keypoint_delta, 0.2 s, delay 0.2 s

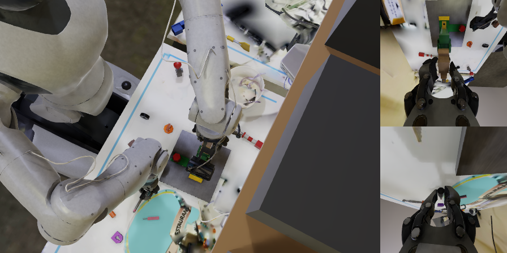R -153 1182 125, -14 94 -30, 89 -1 -46, 15. L 52 944 243, 0 100 -1, -91 0 41, 27. Camera 1199, 0 96 29, 100 0 0

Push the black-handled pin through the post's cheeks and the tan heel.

R498472502517500493490501508 L500500500525500489476500511
